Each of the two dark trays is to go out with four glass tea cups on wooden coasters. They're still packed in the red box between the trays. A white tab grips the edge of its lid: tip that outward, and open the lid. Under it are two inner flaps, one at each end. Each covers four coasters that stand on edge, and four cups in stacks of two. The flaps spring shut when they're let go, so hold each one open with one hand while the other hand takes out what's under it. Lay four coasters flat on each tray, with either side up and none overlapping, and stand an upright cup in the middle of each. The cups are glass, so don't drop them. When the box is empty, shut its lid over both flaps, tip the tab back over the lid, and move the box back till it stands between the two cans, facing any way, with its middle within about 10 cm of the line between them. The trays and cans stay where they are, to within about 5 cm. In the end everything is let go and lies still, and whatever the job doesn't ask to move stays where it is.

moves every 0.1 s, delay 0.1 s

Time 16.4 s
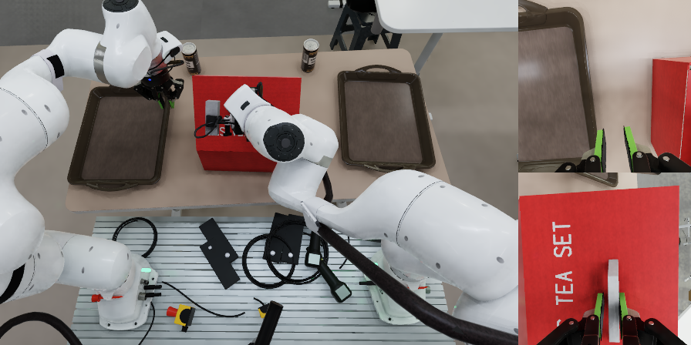C565 R486682381478569569504430571024e583613261 L427699397500600500600500502025e393606283

R505473497490500501500
R503476510485499501500
R500479523480499501500
R499478523480499501500
R499477518480499501500
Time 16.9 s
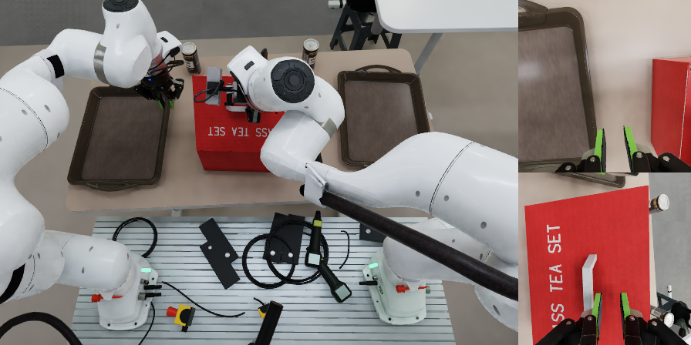C565 R487672385477583551505448585026e590608272 L427699397500600500600500502025e393606283

R500479517481499502500
R501486523480499502500
R502489527480499502500
R503493528480499502500
R504495530481499502500
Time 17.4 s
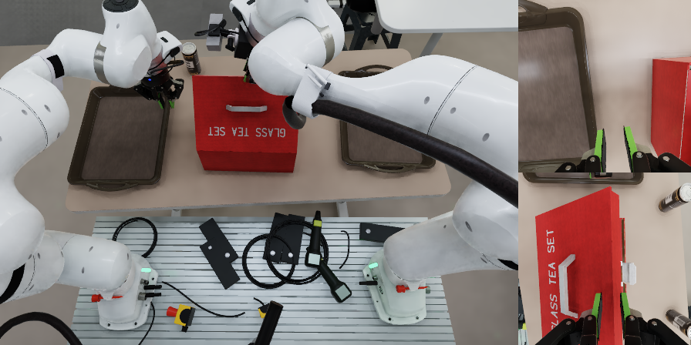C565 R488666397475595520506481598026e586607295 L427699397500600500600500502025e393606283

R504499528481499501500
R503500527481499501500
R501509518481499502500
R501518511482499502500
R499525502484499502500
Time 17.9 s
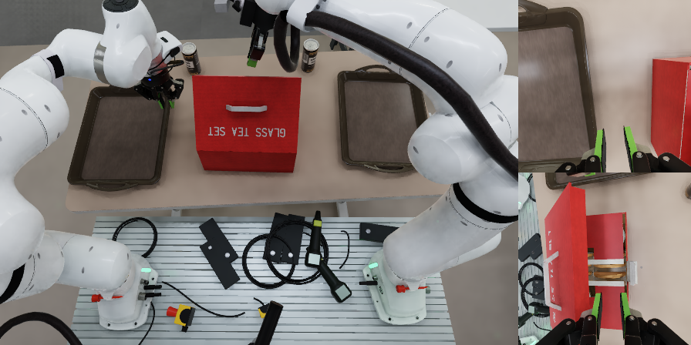C565 R491670409474595486506516599026e580613321 L427699397500600500600500502025e393606283

R498525499486499502500
R499512492490499502500
R500501487495500501500
R502482478500500501500
R504475472503500500500
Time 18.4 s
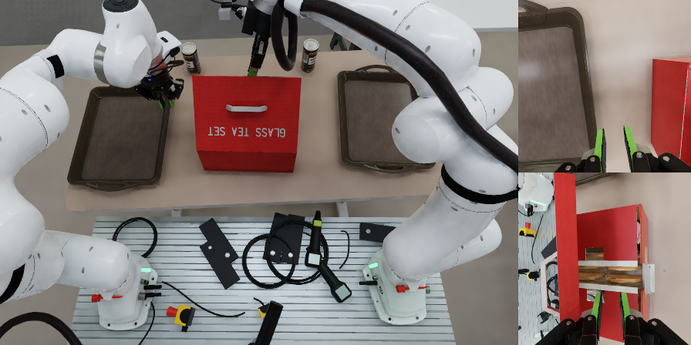C565 R490678406472591469505534594026e578617329 L427699397500600500600500502025e393606283

R504474473504500501500
R504478473504500501500
R504481472504500501500
R504483475504500501500
R503483474504500502500
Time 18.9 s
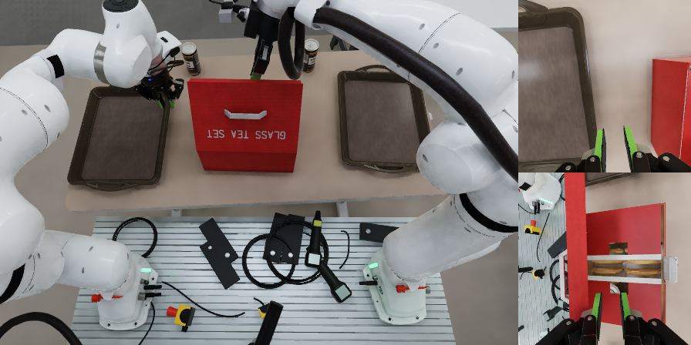C565 R493667393472593475505527596026e582610313 L427699397500600500600500502025e393606283

R503486473504501502500
R504487468504501502500
R504487465505500502500
R503491466504500503500 L514501498499500503500
R503494467504500503500 L527502495498500506500
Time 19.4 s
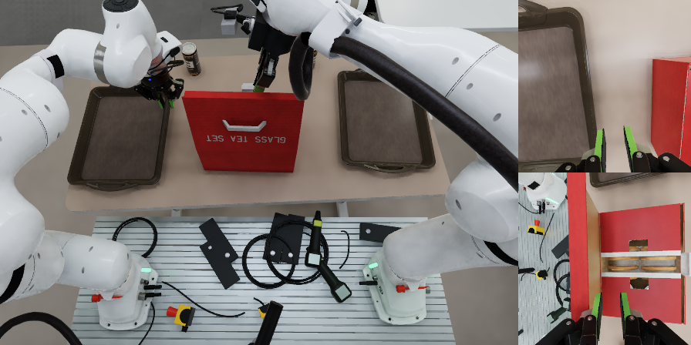C565 R495660378470594482505521598026e587606294 L428700397499600500600501502025e394606284

R504497466504500504500 L538503495497500509500
R504497465505500504500 L535503496497500509500
R504500465505501504500 L531502497497500508500
R504501466505501504500 L533501496497500508500
R503504467504500504500 L534501496497500508500
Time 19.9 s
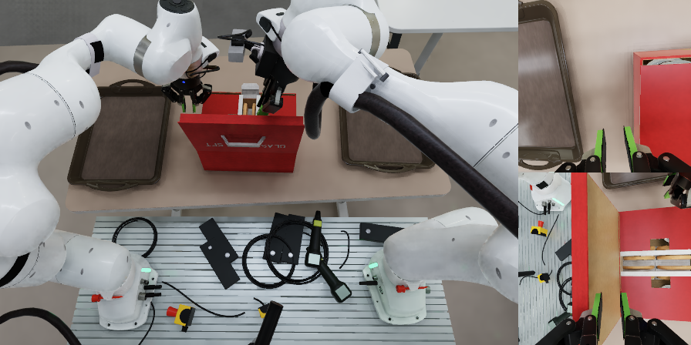C565 R497659361465593489505513599026e595608274 L445701394486599495599514501025e399607293

R504505467504500504500 L534502497497500509500
R503508467505500505500 L533502496497501509500
R504509467505500505500 L534501496497501508500
R504512467505500505500 L535501496497500508500
R504513471505500506500 L533501496497500508500
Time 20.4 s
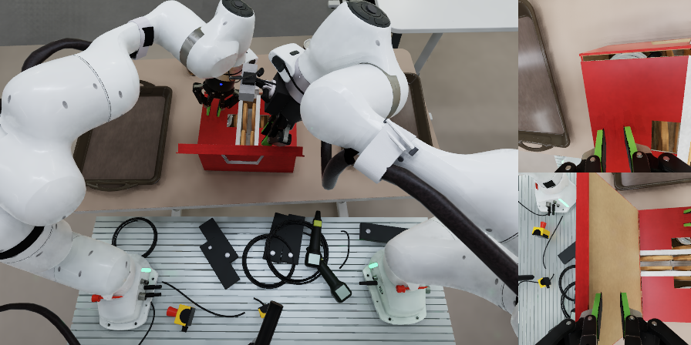C565 R499664344460591496505506600026e604614256 L462702391471595490596529499025e406611307

R502508483503500504500 L520501499498500505500
R502507486502500503500 L517500499499500504500
R500505488501500503500 L515499499499500505500
R501507485502500504500 L522501497498500506500
R502505488503500503500 L516503499499500504500
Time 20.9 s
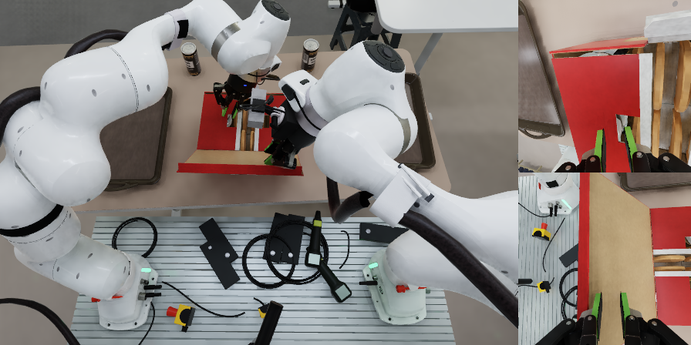C565 R501669336455589501505502600026e611620247 L474702390462592487593538497025e413616317

R500500495 L509500501499500502500
R499498499 L508498499500500502500
R498497500 L511500498
R499497500 L510503499499500502500
R499497500 L507501500499500502500
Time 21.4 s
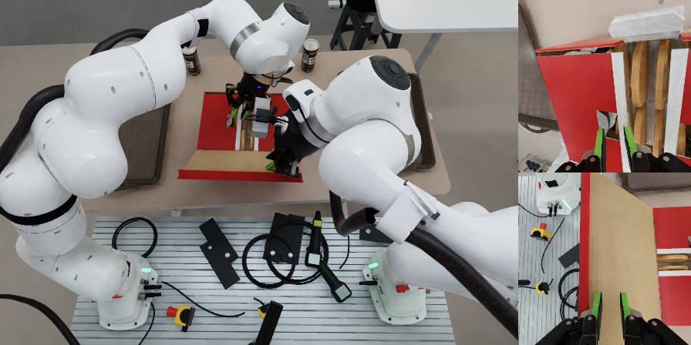C565 R501670334454589503505500600026e613623244 L479703389459590486591541497025e418621321

R499497500 L507500500499500502500
R499498499 L509501499500500502500
L505501500
L502500501
hold
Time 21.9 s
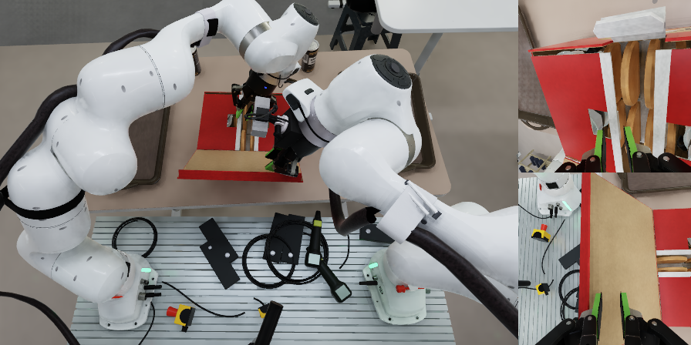C565 R501669334453588502505500600026e613623244 L482703389456589485590543496025e421623324

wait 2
L496511499
L492521498499499501500
L490525497
L491520497
R503500509498506499500 L493498498501500495500
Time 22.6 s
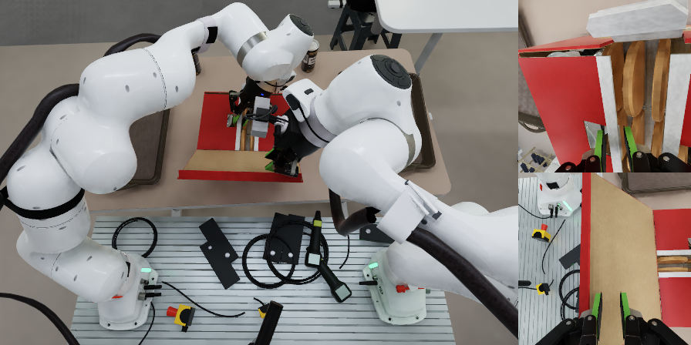C565 R501669334453588502505500600026e613623244 L479710388455588483589545496025e420622323

R506501519496512497500 L492481499501501492500
R508502528496516495500 L490467500501501488500
R507502529495517495500 L489468499500500488500
R504503524496516496500 L484472499500500488500
R502504520497513496500 L479472500500501487500
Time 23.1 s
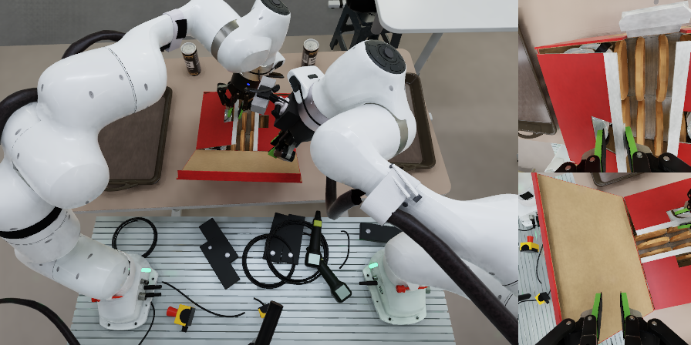C565 R504670344458591507529506596026e606620245 L476699388471595486596529497026e411615313

R500505517498512496500 L478473500501501487500
R498508518497513496500 L473478500500500487500
R496512519496514496500 L472482500500500488500
R495511516497511497500 L477487501500500489500
R492512517497513496500 L476489500501500489500
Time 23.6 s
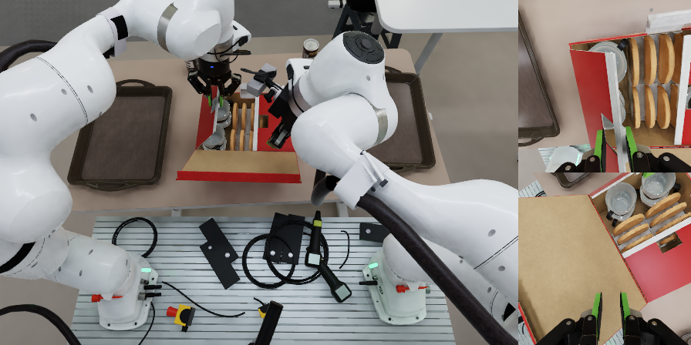C565 R503674352466594509551510586026e597617249 L464685389493599487600507496026e401608297

R491516517496517496500 L475491500501500488500
R488521521496518495500 L467494501501500487500
R488521523496518495500 L465495501501500487500
R489518521496518495500 L468502501500500487500
R488518520496518495500 L468505502501500487500
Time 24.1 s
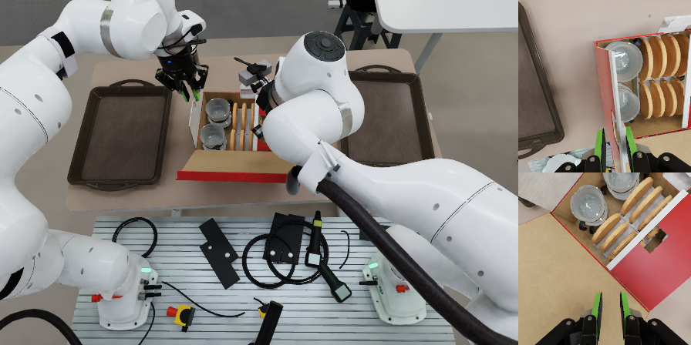C565 R499683361476597511575511565026e586614257 L449681389514598489599486496026e395606284

R489519521496518495500 L469510501501500487500
R489520521495518495500 L470512501501500487500
R487519520495518495495 L473515501501500488500
R486519519496517495495 L476516502501499489500
R484519515496517495500 L488509500501499493500
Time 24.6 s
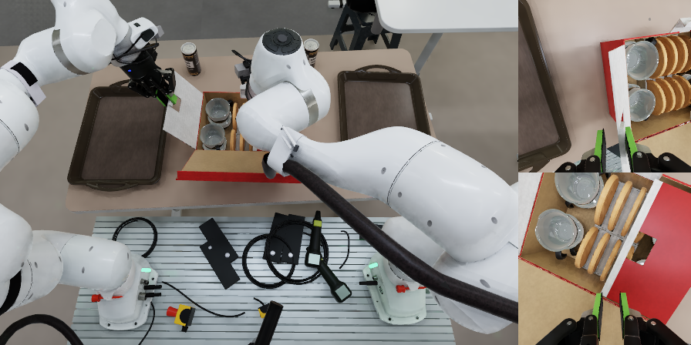C565 R493693370488599508593508536023e576611272 L433687390535593491594465497026e390606277

R483518512496517496500 L497503499
R489511508497510497500 L503498500
R490509506498508498500
R491509504498510498500
R489511504498509497500
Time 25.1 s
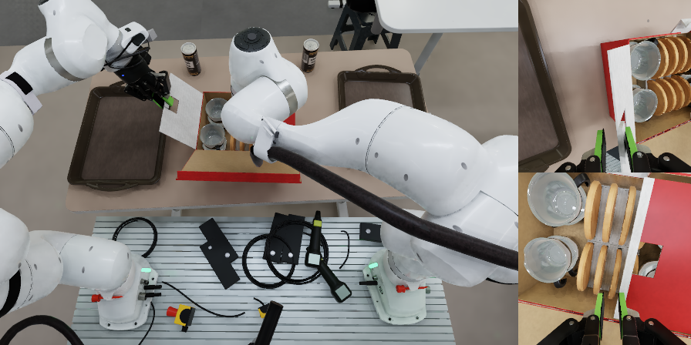C565 R487701374495600504599504513021e572610286 L431688390539592491592461497026e389606276

R491507506498507498500
R494503504499504499500
R495503502499503499500
R495504501499504499500
R494504503499505499500
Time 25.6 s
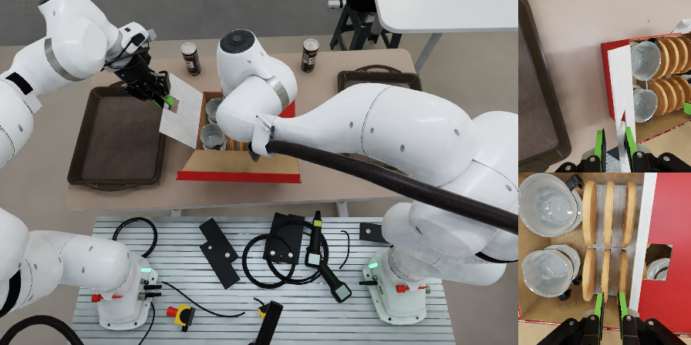C565 R484704375498600502600501503021e572609295 L431688390539592491592461497026e389606276

R495503504499505499500
R494504502499504499500
R495502500
R498500501
hold
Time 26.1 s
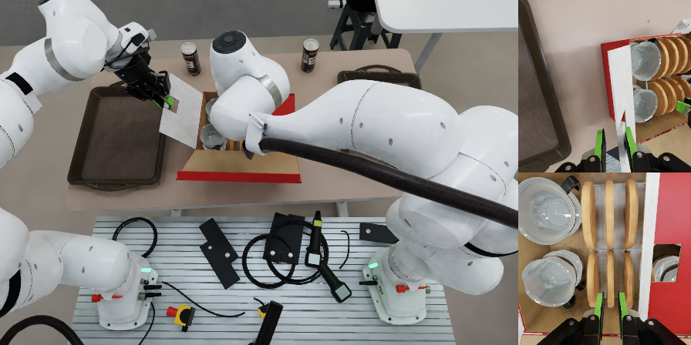C565 R481706376500600500600500496021e569611298 L431688390539592492592461497026e389606276

R501499501
R500499501
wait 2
R500510500
R500520499
R499526499
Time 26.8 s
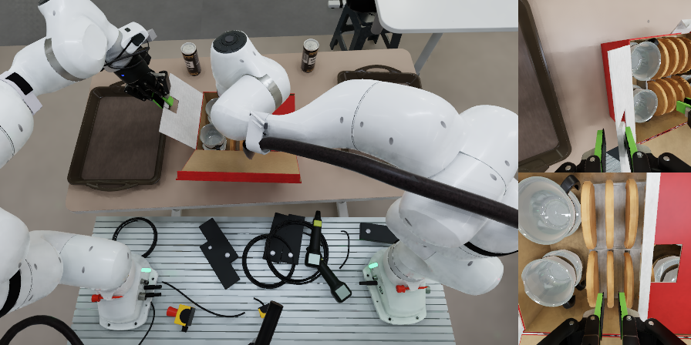C565 R482708376500600500600500496021e569611298 L431688390539592492592461497026e389606276

R498524500
R498512501500501500480
R500505502500501500480
R499500501500500500482
R499500500500500500492
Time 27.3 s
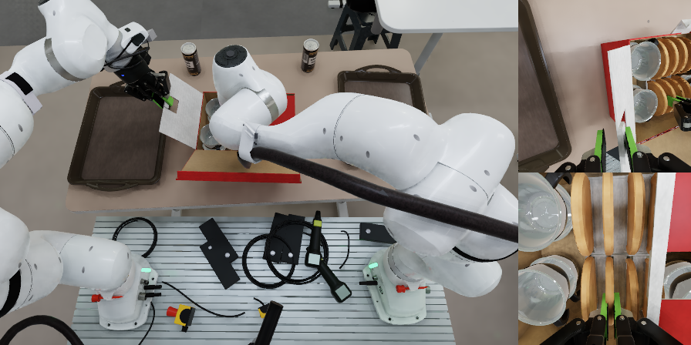C565 R482715375500600500600500496008e565612296 L431688390539592492592461497026e389606276

R500481500500500500493
R500462500500500500493
R500443499
R501441499
R507447500500500501493
